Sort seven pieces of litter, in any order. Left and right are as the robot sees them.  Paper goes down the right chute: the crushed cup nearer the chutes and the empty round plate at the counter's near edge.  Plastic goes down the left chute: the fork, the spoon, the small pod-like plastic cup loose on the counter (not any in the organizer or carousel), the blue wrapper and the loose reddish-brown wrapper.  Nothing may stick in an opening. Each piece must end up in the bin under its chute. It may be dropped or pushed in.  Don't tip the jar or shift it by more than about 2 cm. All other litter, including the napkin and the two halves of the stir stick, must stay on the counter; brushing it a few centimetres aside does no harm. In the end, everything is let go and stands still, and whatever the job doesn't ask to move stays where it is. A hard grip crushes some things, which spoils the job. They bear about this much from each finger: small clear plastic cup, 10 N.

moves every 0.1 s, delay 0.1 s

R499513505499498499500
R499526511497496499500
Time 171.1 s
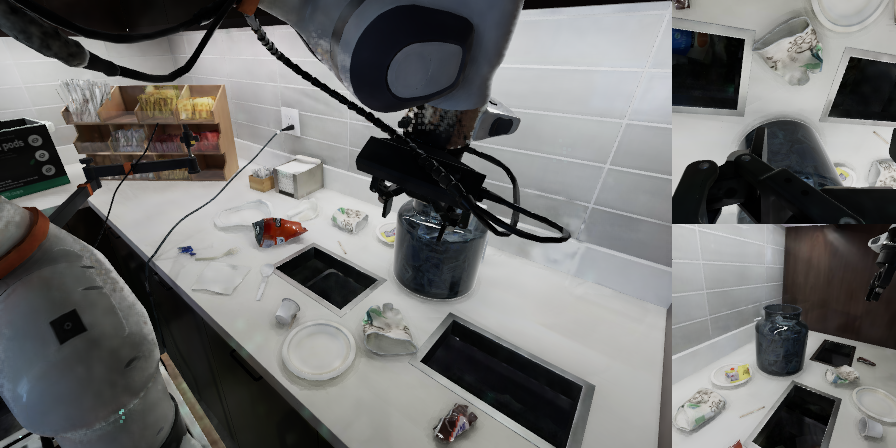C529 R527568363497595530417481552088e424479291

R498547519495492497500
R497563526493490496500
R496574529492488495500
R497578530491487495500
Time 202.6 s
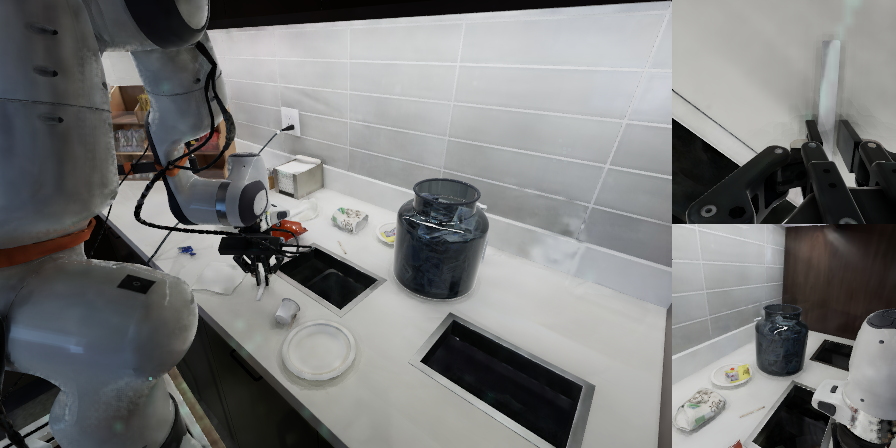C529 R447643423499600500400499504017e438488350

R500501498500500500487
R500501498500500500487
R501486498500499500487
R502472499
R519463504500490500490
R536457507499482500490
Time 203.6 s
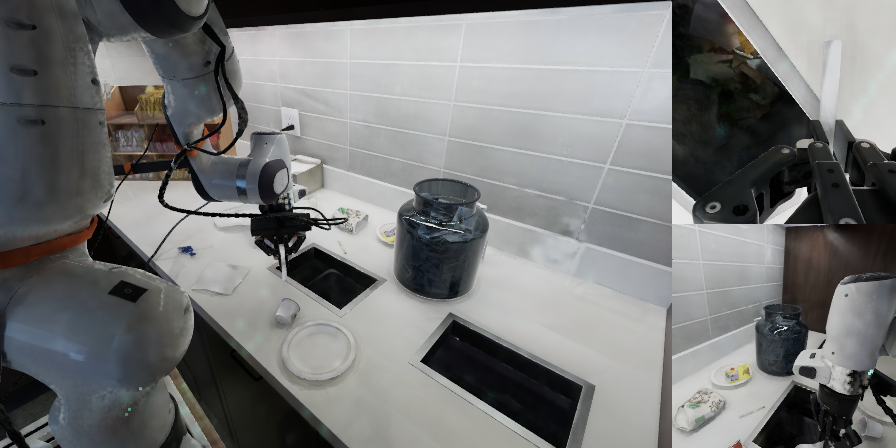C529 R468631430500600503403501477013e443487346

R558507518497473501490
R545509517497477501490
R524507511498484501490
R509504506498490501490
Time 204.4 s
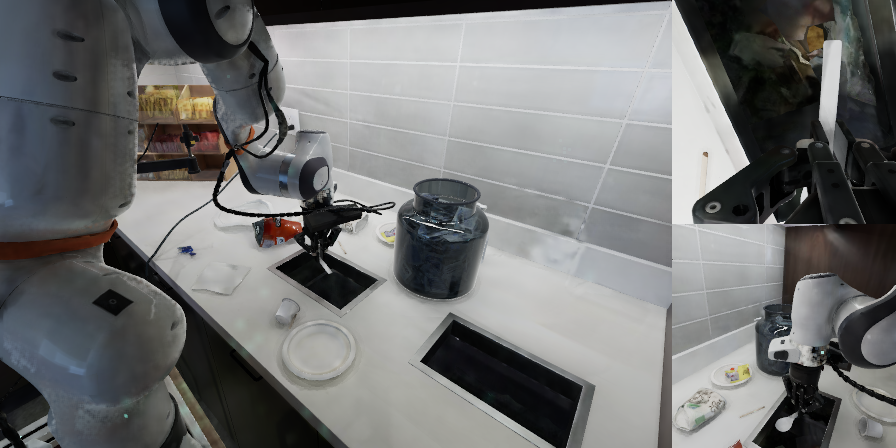C529 R485633436500600502411501455013e450492352

R498498497498496502490
R498499497498496501490
R498499497498497501490
R498499496498497501490
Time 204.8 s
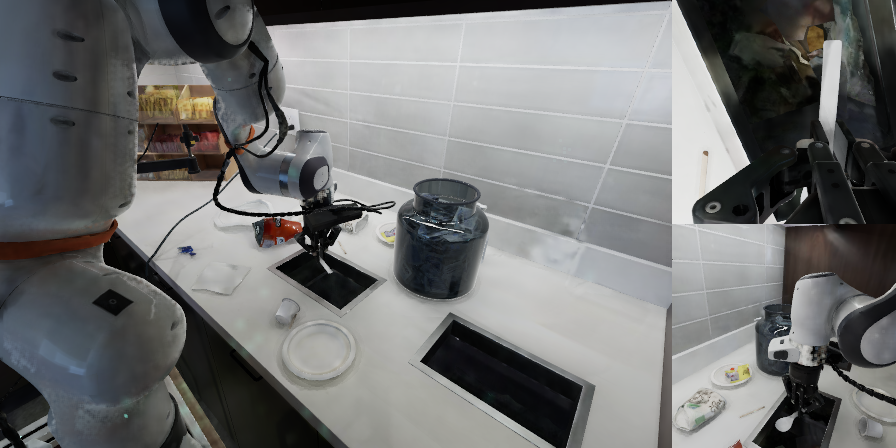C529 R485633436500600502411501454013e450492352

R498499496498497501490
R498499496498497501490
R498499496498497501490
R498498496498497501540
R498496498499497501540
R499493499499498501540
R499492499499499501540
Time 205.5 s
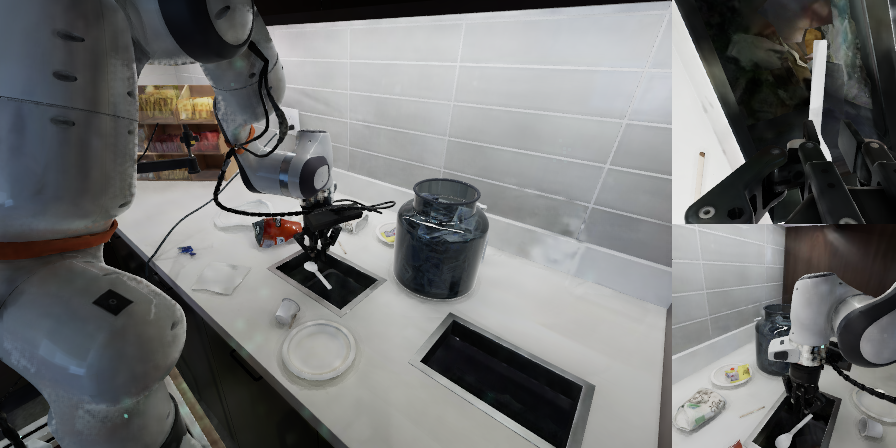C529 R485633435500600500412500453032e450492352

R484492501504498501535
R468493503508496501526
R445493505514495500518
R428492505519494500509
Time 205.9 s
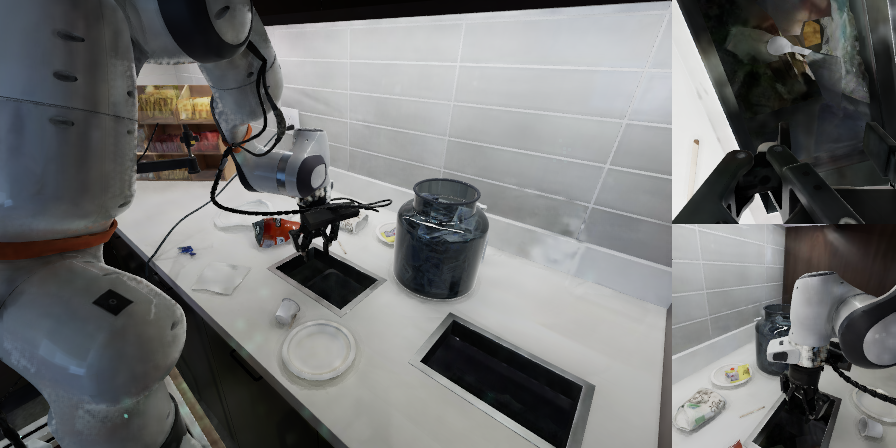C529 R481633438499600503413501451061e449491352

R418490503522494500500
R415489500523494500500
R418488499523494499500
R421489499524494498500
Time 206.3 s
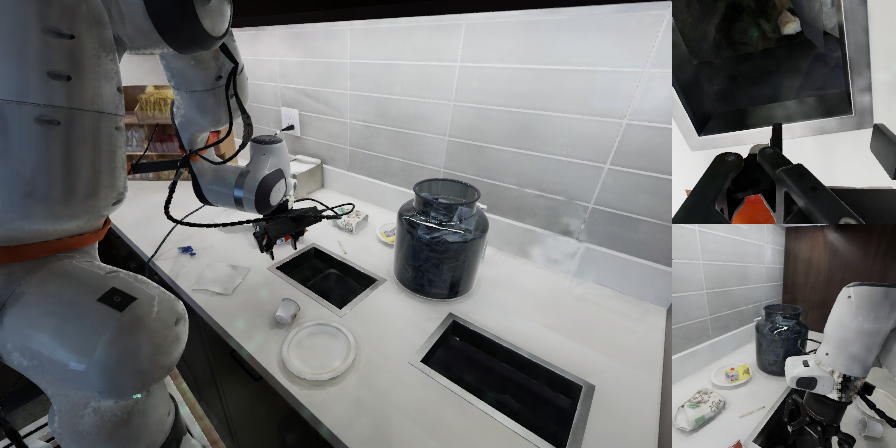C529 R452632444497596527417512446067e443489350

R424490501522494501500
R424493503520494504500
R426497508516495510500
R428501512512496516500
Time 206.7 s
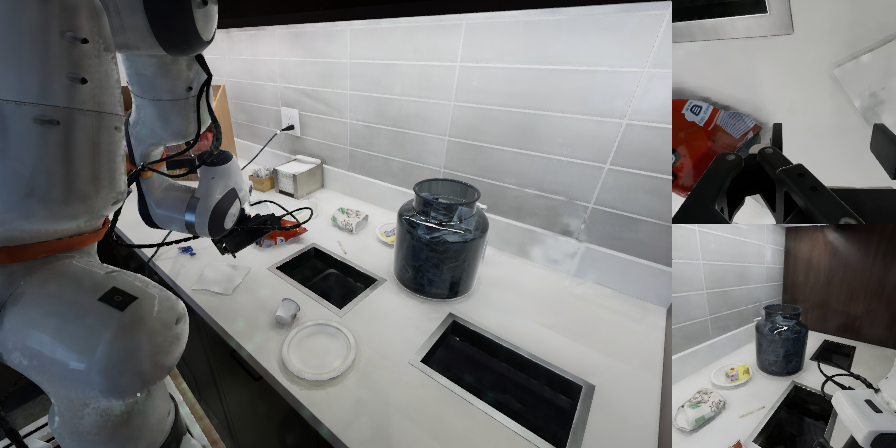C529 R428630446492590544422521442067e440489351

R428504517510496520500
R428506522509496523500
R427507526510496526500
R426508529510495529500
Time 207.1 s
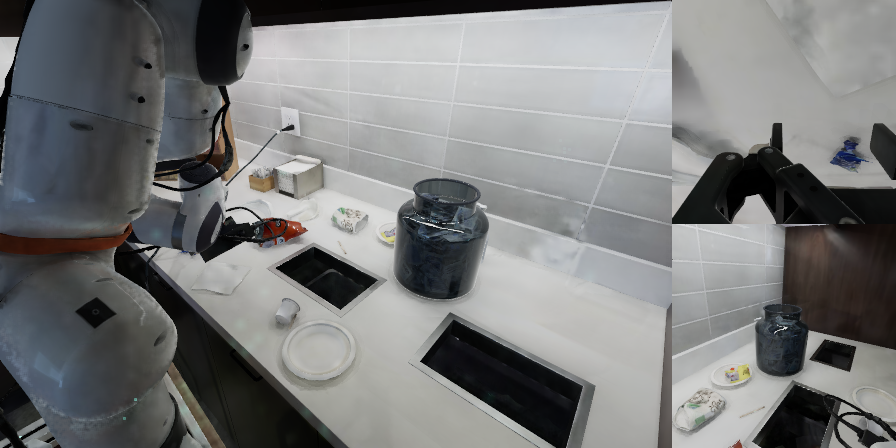C529 R405630449473582550424513437067e448496358

R437512529508498523500
R449516530505501517500
R468513523503502510500
R481507515503502504500
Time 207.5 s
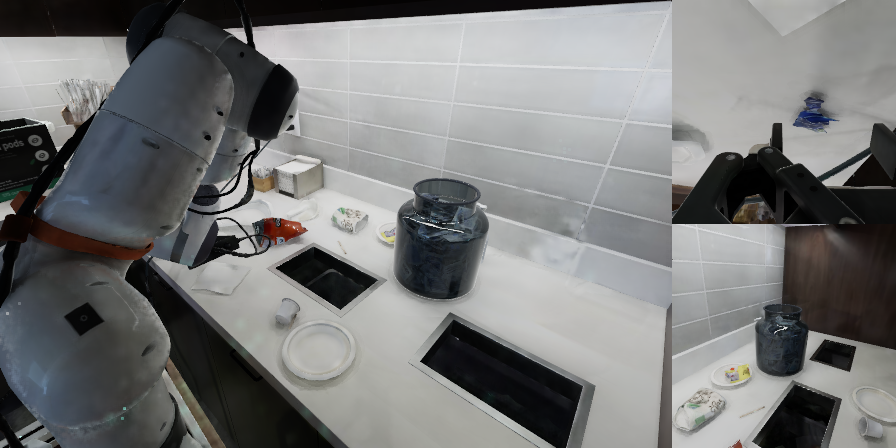C529 R385634456453571553425500434067e459512369

R493502509503501501500
R500500505
R504500503
R504500501
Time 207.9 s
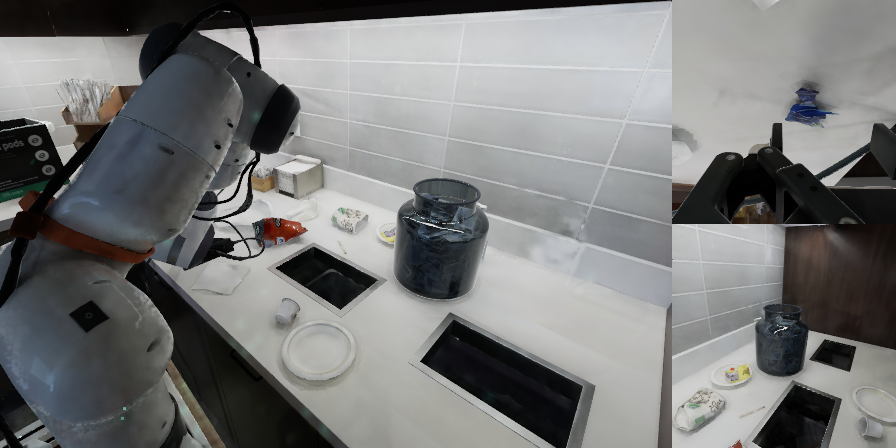C529 R382635459452569554425499434067e459516372

R504501500
R503501500
R503501500
R504501500
R503501500
R503501500
R503501500
R503501500
R503501500
R503501499
R503502499
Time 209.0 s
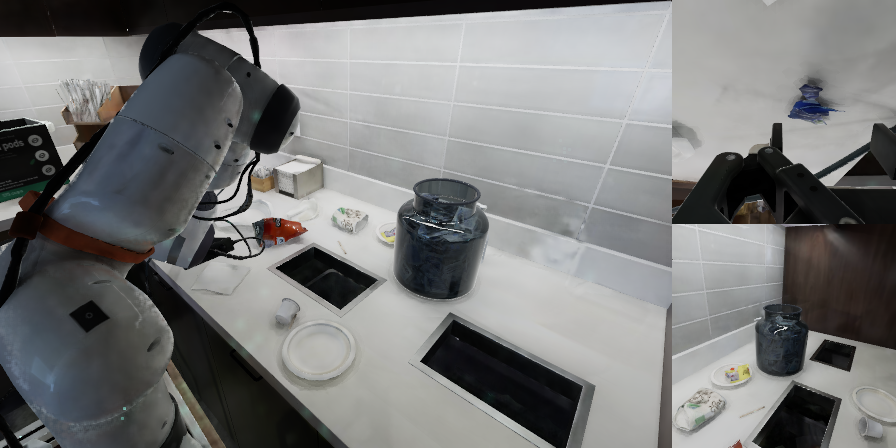C529 R382634459452569554425500434067e459516373

R503502498
R503502498
R503502498
R498508503
R494515507
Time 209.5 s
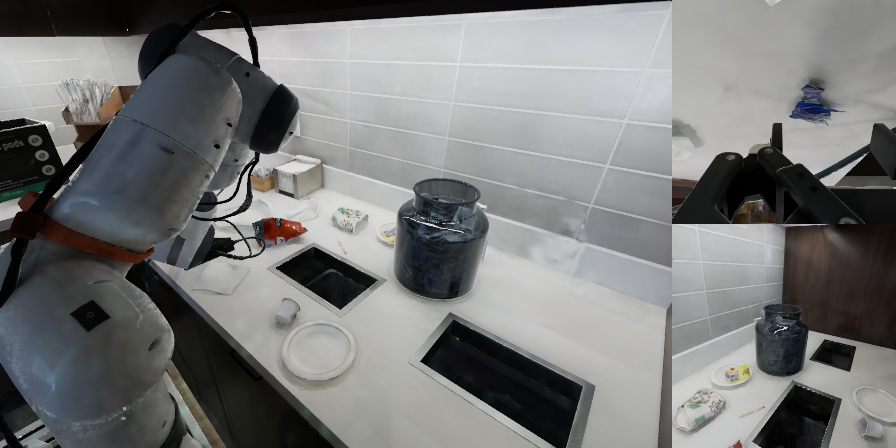C529 R382634459452569555425500434067e458516373

R491518511
R489519514
R492516514
R494512512
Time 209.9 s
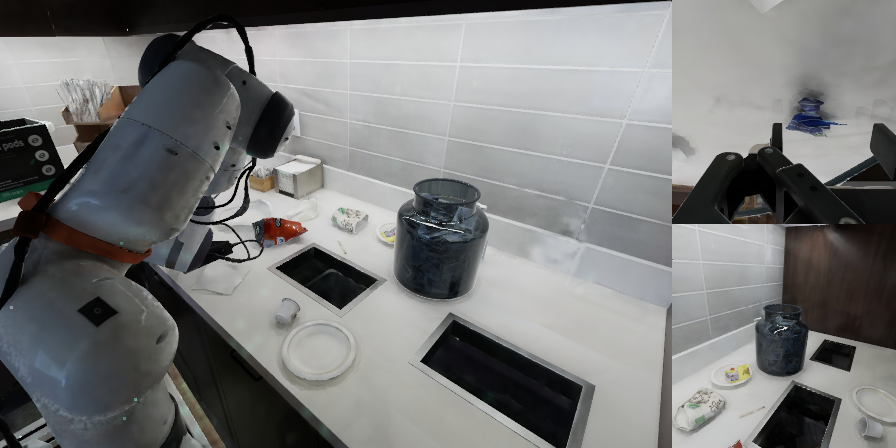C529 R379639461452569554425501434067e456519376

R498508509
R500506507
R501504505
R501503504
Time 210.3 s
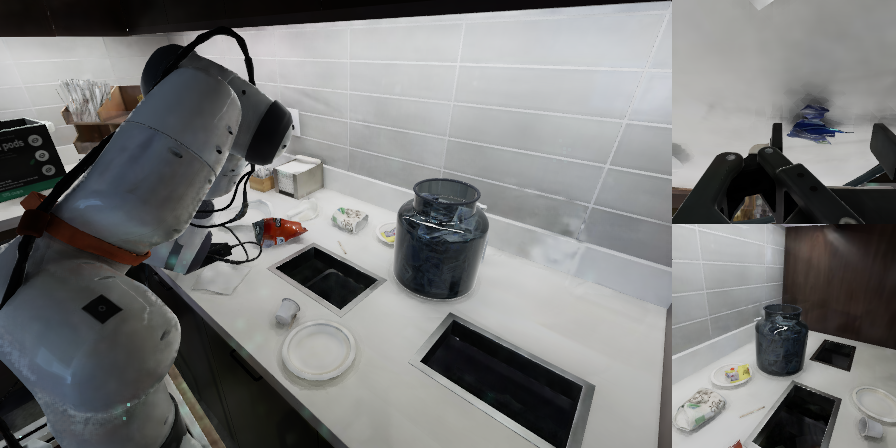C529 R378641463452569555425501434067e455522378

R502503502499501500460
R502503501499501500460
R502502502499501500460
R501501502499501500460
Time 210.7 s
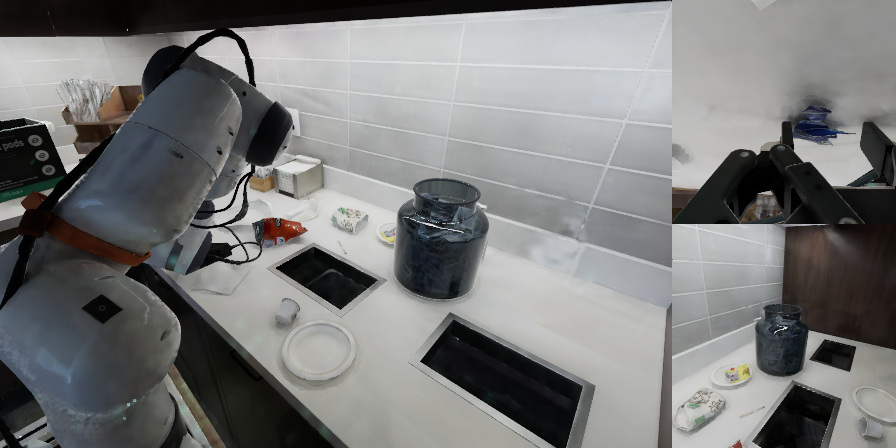C529 R378641463452569555425500434049e455522378

R501500502499501500460
R501500502499501500460
R510491493498501499460
R519482484497501498460
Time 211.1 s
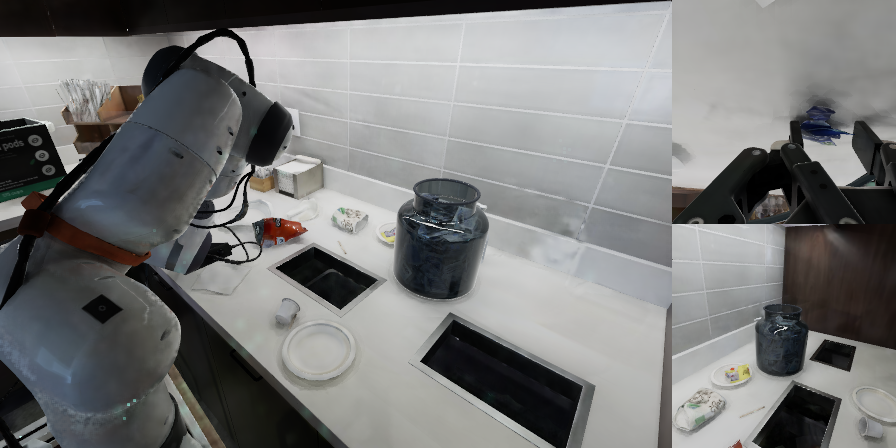C529 R378641463452569555425501434043e455522377

R540475471498501497490
R559470460499501496490
R577472455497503490490
R587476454494505484490
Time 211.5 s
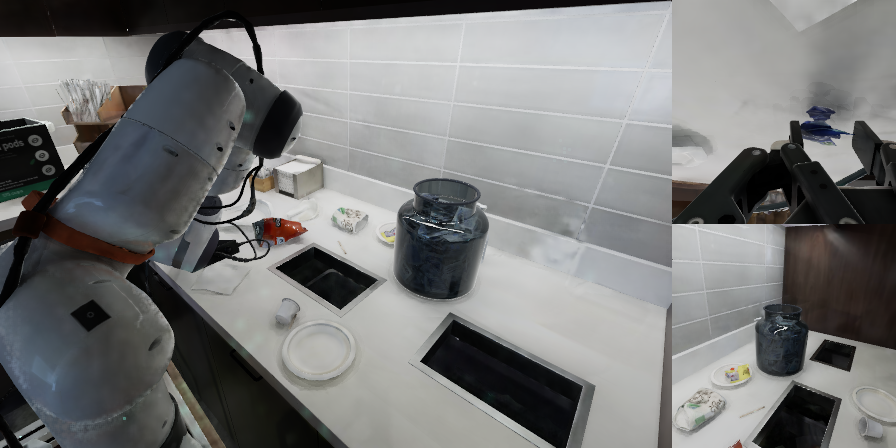C529 R389636460455569556424502436043e459516372

R589479458491506477490
R589480461488506472490
R592482466487506470490
R593481470487506471490
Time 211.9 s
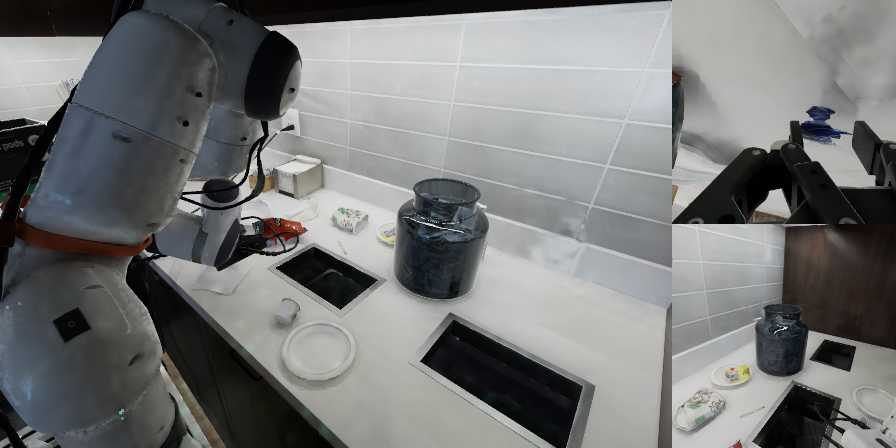C529 R415634451472579554421513440043e459502360

R592484473484502478490
R589488475481498486490
R592495477479496492490
R596502481478494495490
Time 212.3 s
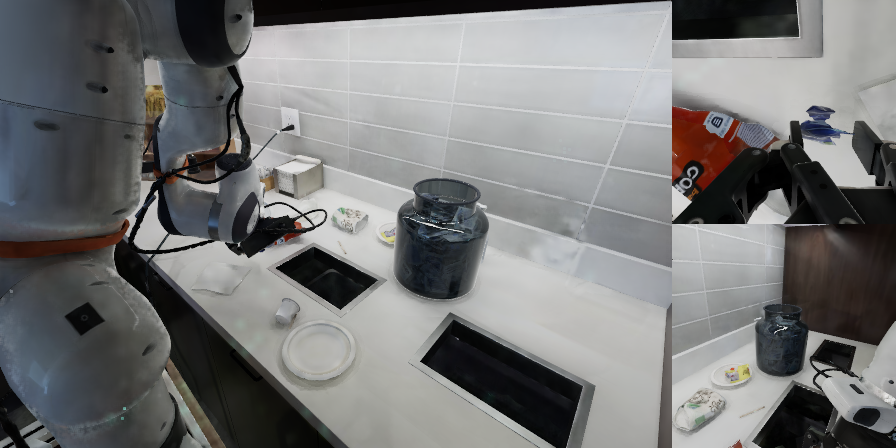C529 R442631445491590542424521439043e450490349

R590506485479494497490
R580507490480493498490
R560507495483494500490
R546509497486495500490
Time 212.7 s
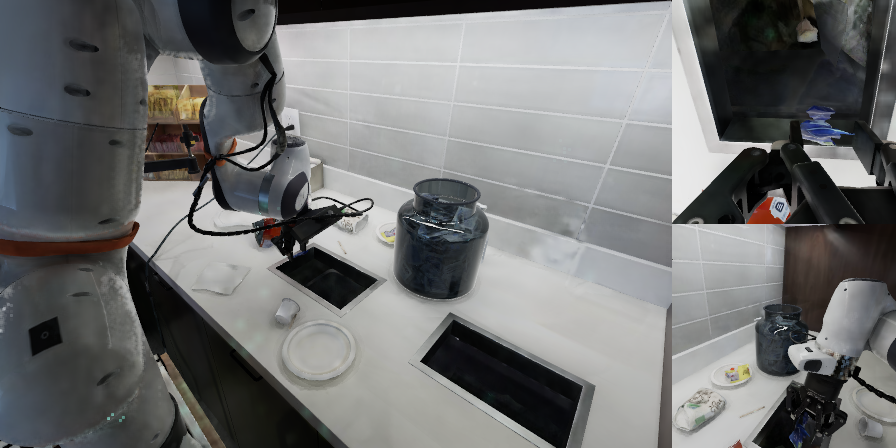C529 R471631440495597523427512432043e458490344

R526508499491496501490
R512507499494497501490
R503505498496498501490
R501503496496499501490
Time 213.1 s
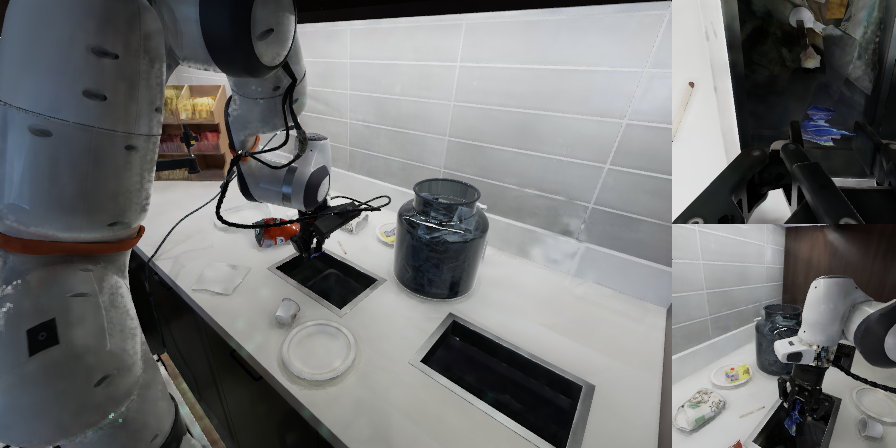C529 R480633440494599516429507429043e462492345

R501502495496499501490
R501501495497499501490
R501501496497499501490
R501502496497499501490
